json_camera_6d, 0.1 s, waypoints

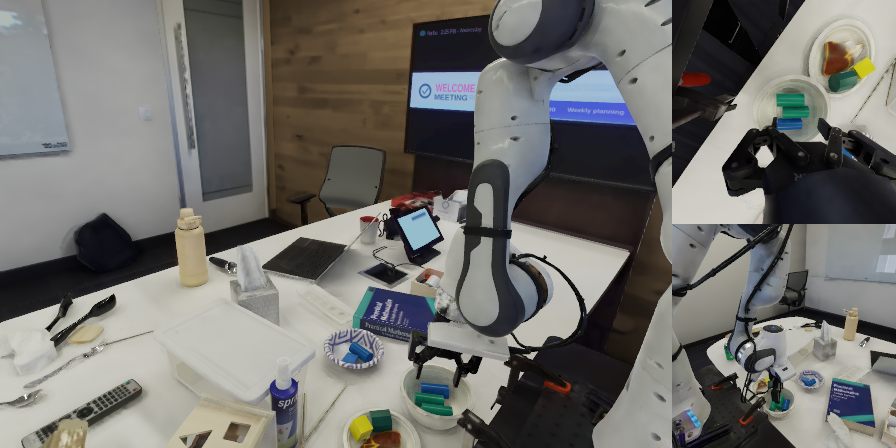R 209 324 777, -13 93 35, -98 -18 10, 74. Camera 645, 3 -94 -34
{"arm": {"position": [0.209, 0.324, 0.777], "rotation": [-0.151, 0.325, -0.933, -0.979, -0.177, 0.097], "gripper": 0.074}}

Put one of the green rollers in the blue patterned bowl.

{"arm": {"position": [0.209, 0.329, 0.781], "rotation": [-0.141, 0.329, -0.934, -0.981, -0.174, 0.086], "gripper": 0.074}}
